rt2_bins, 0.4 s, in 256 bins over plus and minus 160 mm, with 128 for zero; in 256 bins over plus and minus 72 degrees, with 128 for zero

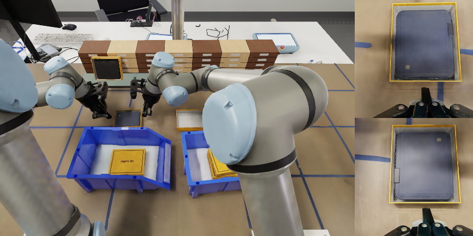R 588 149 44, -3 34 -94, 100 8 0, 0. L 576 313 44, 2 -34 -94, -100 -8 1, 0. Camera 0 0 759, 62 0 -78, 0 -100 0

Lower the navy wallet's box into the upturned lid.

0 127 130 120 128 128 128 255 128 126 120 128 128 128 255
